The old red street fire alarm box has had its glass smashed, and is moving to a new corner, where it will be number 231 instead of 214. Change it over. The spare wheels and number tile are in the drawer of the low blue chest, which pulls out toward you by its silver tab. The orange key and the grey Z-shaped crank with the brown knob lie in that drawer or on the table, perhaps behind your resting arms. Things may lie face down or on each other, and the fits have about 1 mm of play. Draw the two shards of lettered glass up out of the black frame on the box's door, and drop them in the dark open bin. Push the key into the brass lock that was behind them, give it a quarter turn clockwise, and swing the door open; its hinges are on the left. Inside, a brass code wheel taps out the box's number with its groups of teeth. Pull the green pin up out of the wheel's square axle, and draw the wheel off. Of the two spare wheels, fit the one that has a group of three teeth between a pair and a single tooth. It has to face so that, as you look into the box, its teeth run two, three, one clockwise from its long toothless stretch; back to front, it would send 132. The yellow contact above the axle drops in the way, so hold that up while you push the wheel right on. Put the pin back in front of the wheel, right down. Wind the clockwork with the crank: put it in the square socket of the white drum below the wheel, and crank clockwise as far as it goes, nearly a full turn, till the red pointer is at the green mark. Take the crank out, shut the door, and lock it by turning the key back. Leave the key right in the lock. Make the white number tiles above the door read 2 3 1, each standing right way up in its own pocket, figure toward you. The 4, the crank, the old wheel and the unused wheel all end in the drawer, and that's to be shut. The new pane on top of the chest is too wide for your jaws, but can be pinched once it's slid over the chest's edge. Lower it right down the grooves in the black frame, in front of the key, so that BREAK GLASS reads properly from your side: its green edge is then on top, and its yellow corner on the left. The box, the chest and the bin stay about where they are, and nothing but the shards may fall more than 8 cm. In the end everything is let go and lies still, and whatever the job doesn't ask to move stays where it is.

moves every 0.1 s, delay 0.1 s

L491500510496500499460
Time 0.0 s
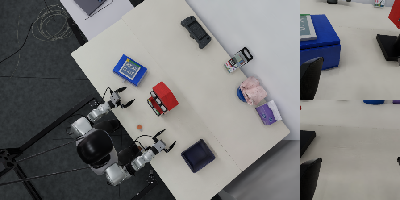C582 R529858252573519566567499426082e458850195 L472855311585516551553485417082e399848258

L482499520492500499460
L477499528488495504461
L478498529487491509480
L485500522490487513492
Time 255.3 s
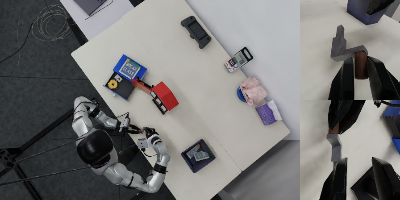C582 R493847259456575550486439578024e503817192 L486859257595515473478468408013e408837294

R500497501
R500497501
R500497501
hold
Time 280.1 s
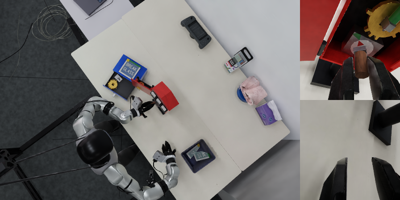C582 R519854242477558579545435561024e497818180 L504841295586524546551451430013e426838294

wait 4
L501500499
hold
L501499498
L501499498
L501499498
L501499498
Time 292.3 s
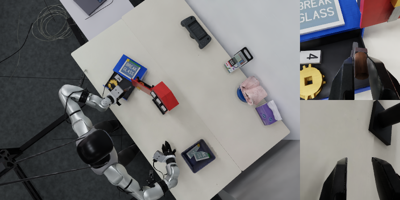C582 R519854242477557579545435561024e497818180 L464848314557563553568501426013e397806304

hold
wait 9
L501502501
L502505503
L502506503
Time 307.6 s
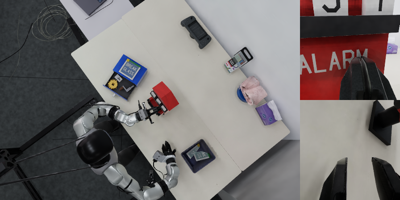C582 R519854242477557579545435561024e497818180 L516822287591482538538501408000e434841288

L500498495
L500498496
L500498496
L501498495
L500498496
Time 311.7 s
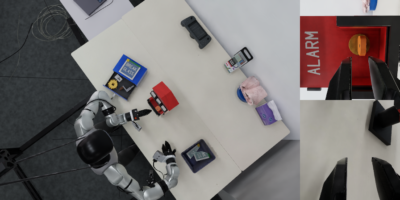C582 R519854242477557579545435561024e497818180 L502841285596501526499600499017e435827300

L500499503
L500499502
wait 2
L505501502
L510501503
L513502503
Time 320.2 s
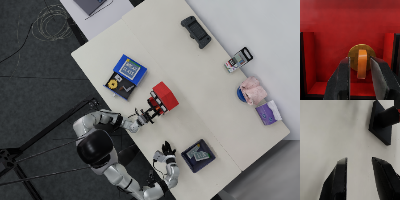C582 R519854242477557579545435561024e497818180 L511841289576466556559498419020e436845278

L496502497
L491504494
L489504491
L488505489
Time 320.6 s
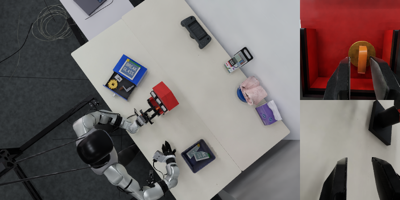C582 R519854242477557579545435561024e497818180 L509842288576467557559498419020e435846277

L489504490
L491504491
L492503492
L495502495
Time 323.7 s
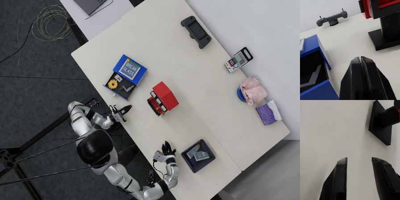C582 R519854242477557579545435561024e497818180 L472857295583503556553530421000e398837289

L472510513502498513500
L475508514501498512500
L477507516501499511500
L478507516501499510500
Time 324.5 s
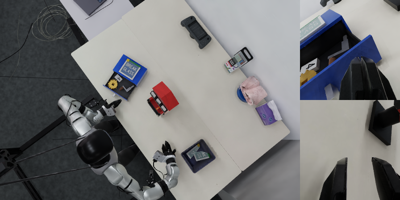C582 R519854242477557579545435561024e497818180 L457862303579521558545545423000e390825293

L490503509500499505500
L491503509500499504500
L493503507500499504500
L493503507500499504500
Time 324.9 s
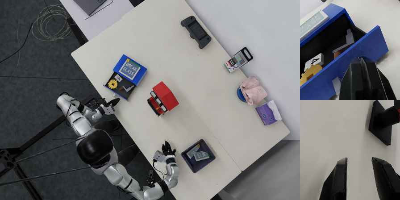C582 R519854242477557579545435561024e497818180 L455863305578524558543547423000e389823294

L492503508501499504500
L493503507500500503500
L495502505
L497501504
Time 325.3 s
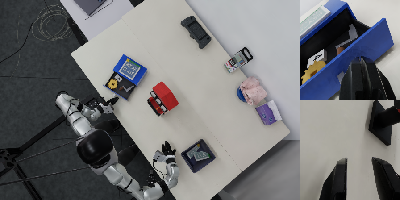C582 R519854242477557579545435561024e497818180 L453864306577527558542548423000e389821295

L498501503
L498501503
L498501503
L498501503
L498500502
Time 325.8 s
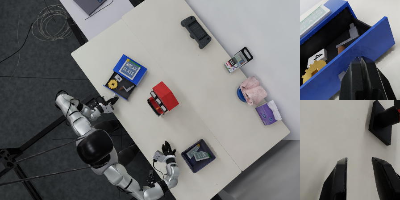C582 R519854242477557579545435561024e497818180 L453864307577527558542548423000e389821295

hold
hold
hold
hold
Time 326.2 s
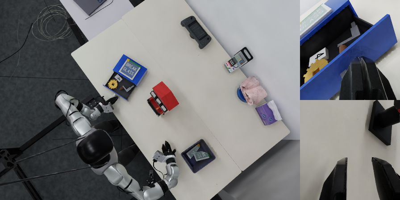C582 R519854242477557579545435561024e497818180 L452864307576527558542548423000e389820295

L501500502
L503500505
L503501507501501499500
L503501509
L507500514
L512499519
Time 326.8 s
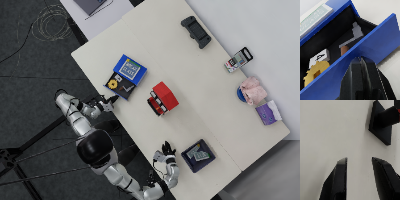C582 R519854242477557579545435561024e497818180 L454865310577527557541548422000e390820296

L514499523
L514499524
L514499524
L514499525
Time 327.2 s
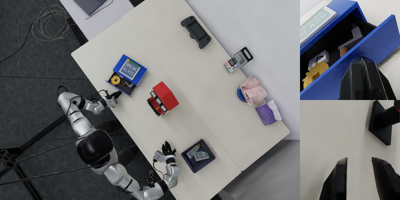C582 R519854242477557579545435561024e497818180 L459865317578527557540548422000e392821297

L514499524
L512499521
L510499518
L506499512
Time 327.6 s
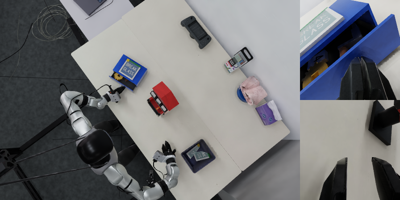C582 R519854242477557579545435561024e497818180 L463865324578527557540548422000e394822299

L505498511
L505497510
L506497511
L506496511
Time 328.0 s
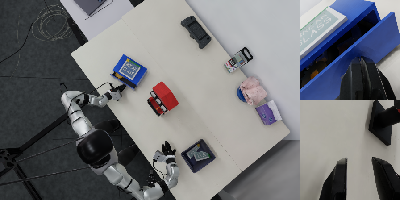C582 R519854242477557579545435561024e497818180 L464865326577528557540548422000e396822299

L506496511
L506496511
L505496510
L504496508
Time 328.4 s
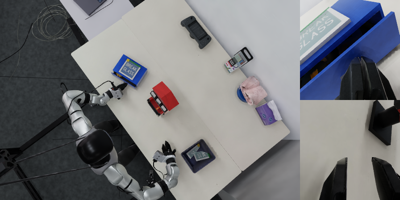C582 R519854242477557579545435561024e497818180 L465865328577528557540548422000e396823299

L503496506
L502496505
L502496504
L502496504
L502496504
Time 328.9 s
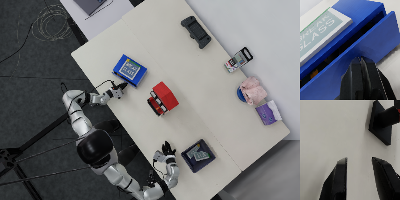C582 R519854242477557579545435561024e497818180 L466865329577528557540548422000e397823299

L501497503
L501499501
hold
hold
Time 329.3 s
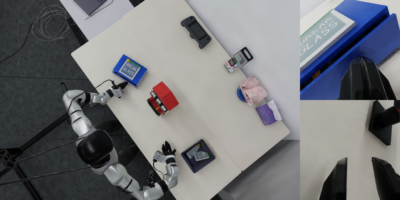C582 R519854242477557579545435561024e497818180 L466865329577527558541548423000e397823300

L501500501
L501500502
L501500502
L501500502
L502500502
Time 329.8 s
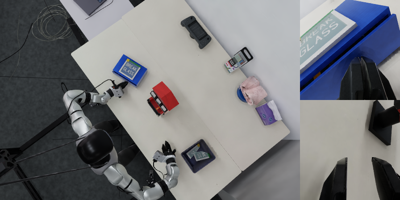C582 R519854242477557579545435561024e497818180 L466865330577526558541549423000e397823300

L502500502
L502500502
L502500502
L501500502
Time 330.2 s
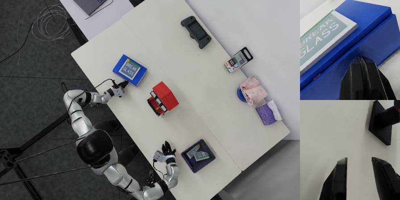C582 R519854242477557579545435561024e497818180 L467865330577527558541548423000e398823300

L501499502
L501499502
L500500500
hold
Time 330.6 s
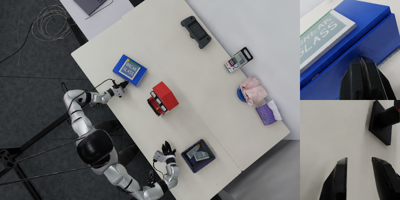C582 R519854242477557579545435561024e497818180 L467865330577527557541548422000e398823300

hold
hold
L497500495
L493500490
L494499488494498497500
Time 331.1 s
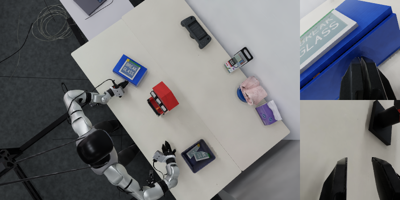C582 R519854242477557579545435561024e497818180 L466865330577526559543548423000e397823299

L496498489489495494500
L498487495485492492500
L498476500485491493500
L498470510484492496500
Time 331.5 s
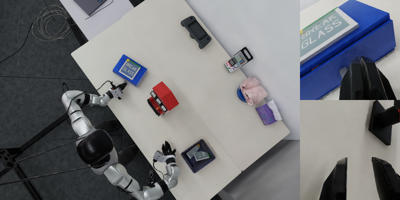C582 R519854242477557579545435561024e497818180 L465860328574528562552535422000e396819300

L498470517482492498500
L496480527481495499500
L495489532480497499500
L495497528485498499500
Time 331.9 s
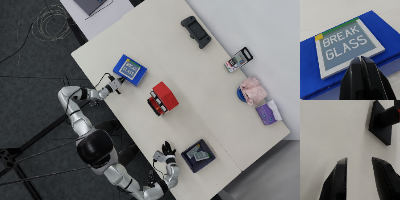C582 R519854242477557579545435561024e497818180 L463852337570540560558518420000e395809302

L494497527488498499500
L494499524490499500500
L492498526491499500500
L493499521493499500500
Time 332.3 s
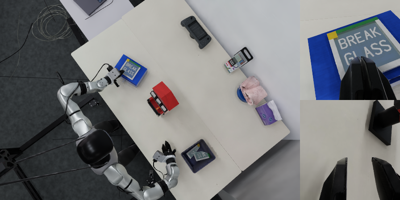C582 R519854242477557579545435561024e497818180 L462852345569547554559506419000e396806303

L495499514496499500500
L496498511497500500500
L497498511497500500500
L497498511497500500500
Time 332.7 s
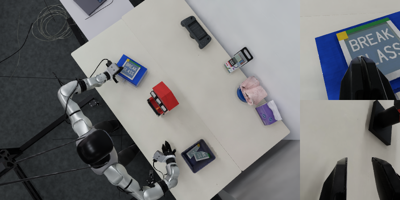C582 R519854242477557579545435561024e497818180 L460852349569550552559503419000e396806303

L497498510497500500500
L497499510
L497499510497499500500
L497498510
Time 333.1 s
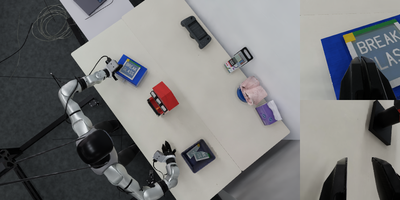C582 R519854242477557579545435561024e497818180 L460852352569552551559500419000e397806303

L497498507
L498499503
L499498501
L500498501
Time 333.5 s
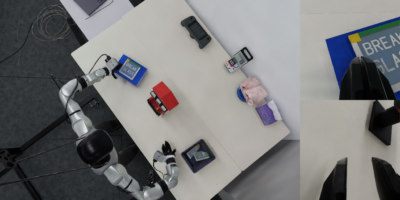C582 R519854242477557579545435561024e497818180 L459852353568553550559500420000e397806304

L500498502
L500497502
L500498502
hold
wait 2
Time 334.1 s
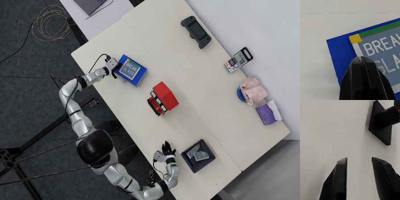C582 R519854242477557579545435561024e497818180 L459852354568553550560499420000e398807304

hold
L499504502499500501500
L497510504498500502500
L497512503
L496514501
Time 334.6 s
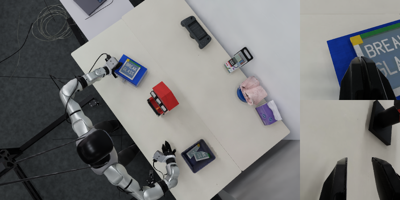C582 R519854242477557579545435561024e497818180 L459853355568553550560498420000e398808304

L498512499
L499511500
L499508499
L499505499
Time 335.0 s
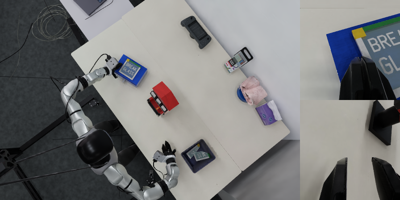C582 R519854242477557579545435561024e497818180 L459856355568554550560498420000e399810304

L501503498
L502503497
L506503494
L510503491
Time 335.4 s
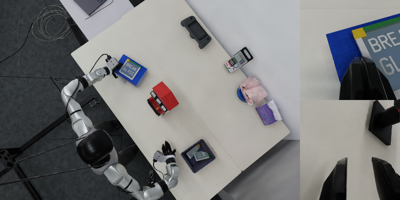C582 R519854242477557579545435561024e497818180 L459856355568554550560499420000e399810304

L513504489
L513504489
L512504489
L512504489
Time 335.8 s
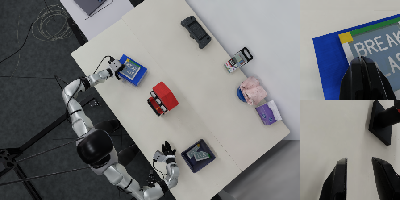C582 R519854242477557579545435561024e497818180 L464856352568554550560498420000e400811305

L513503489
L513503489
L513503489
L512504489
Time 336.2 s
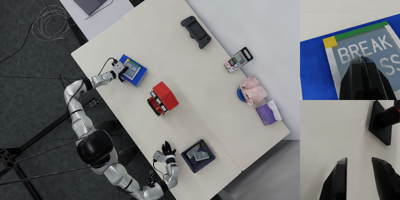C582 R519854242477557579545435561024e497818180 L469856349568554550560498420000e402813305

L513503488
L513503488
L509503492
L504503495
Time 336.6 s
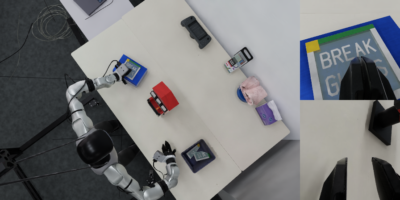C582 R519854242477557579545435561024e497818180 L473857346568554550560498420000e404814305

L501502497
L501496497
L501490497
L501486498
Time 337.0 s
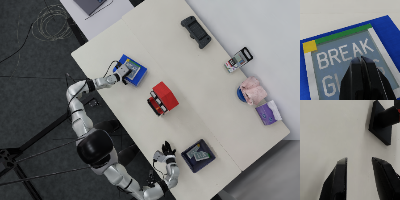C582 R519854242477557579545435561024e497818180 L473856346567555550560500420000e404814306

L502484498
L502489498
L502495498
L502498498
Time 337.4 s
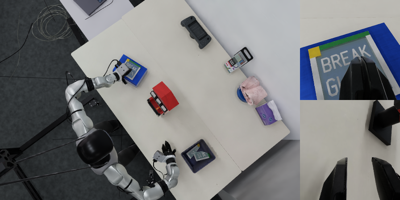C582 R519854242477557579545435561024e497818180 L473852346567555550560499420000e404812306

L501499499
L502499499
L502498499
L501499499
hold
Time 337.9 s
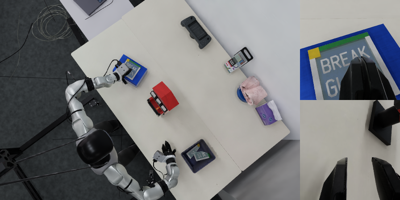C582 R519854242477557579545435561024e497818180 L473852345567555549560499420000e404812306

hold
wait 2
L494502504
L488503508
L485503511
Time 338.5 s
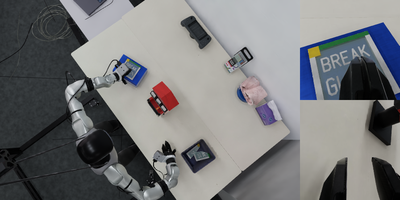C582 R519854242477557579545435561024e497818180 L471853346567555549559499420000e403811306

L484502513
L484502513
L484502513
L484502513
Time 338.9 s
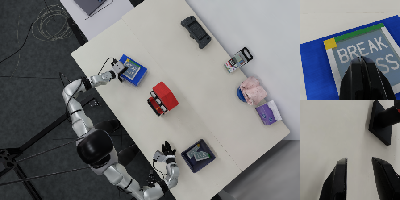C582 R519854242477557579545435561024e497818180 L466854350567555549559499420000e400810305

L484502513501499500500
L483502513
L483502513
L488504510
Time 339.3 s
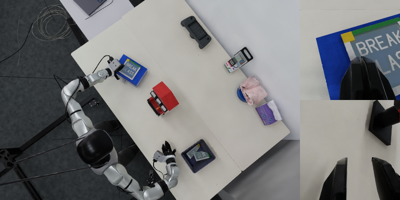C582 R519854242477557579545435561024e497818180 L460855353567555549560498420000e399809304

L494506506
L497508503
L498510500
L497509500
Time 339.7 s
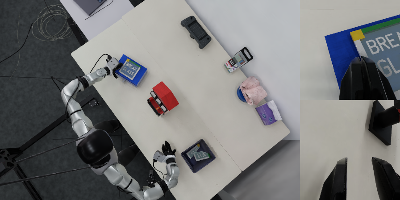C582 R519854242477557579545435561024e497818180 L459856355568554550560499420000e399810304

L497507500
L498505499
L501504498
L505504494
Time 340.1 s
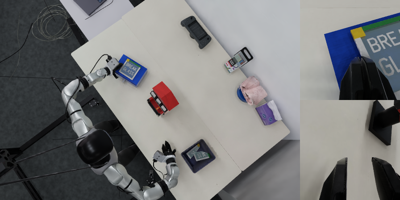C582 R519854242477557579545435561024e497818180 L459857355568554551560499420000e399811304

L509504492
L512504490
L512504490
L512504490
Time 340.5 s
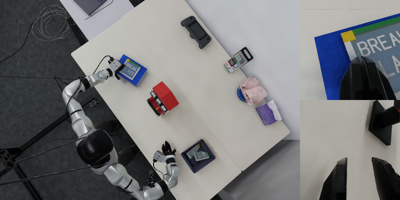C582 R519854242477557579545435561024e497818180 L464857353568554551561499420000e400812305

L512504490
L512504490
L512504490
L512504490
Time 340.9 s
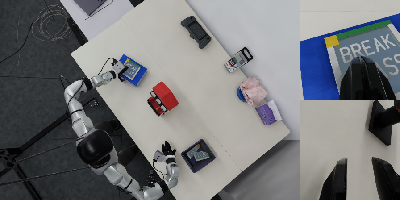C582 R519854242477557579545435561024e497818180 L468857350567554551561499420000e402814305

L512504489
L512504489
L512504489
L508504493
